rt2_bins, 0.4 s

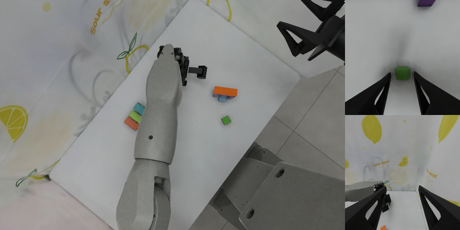R 354 -328 437, 99 1 -11, 1 -100 0, 74. L 506 -176 27, -18 -11 -98, -48 88 -1, 53. Camera 406 17 839, 4 -6 -100, -79 -61 0

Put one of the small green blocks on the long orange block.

0 128 128 128 128 128 128 43 128 128 123 128 129 128 219
